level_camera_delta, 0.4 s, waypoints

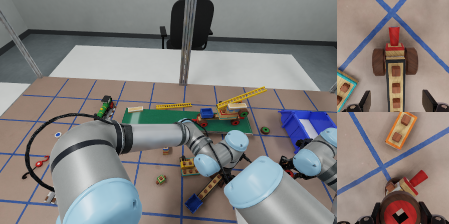R 571 795 333, 0 100 0, 84 0 -54, 52. L 236 803 320, -2 100 -4, 63 -2 -77, 72. Camera 897, 1 74 67, 100 -1 0

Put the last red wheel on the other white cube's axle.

R489507484507506494460 L500500500500500500499
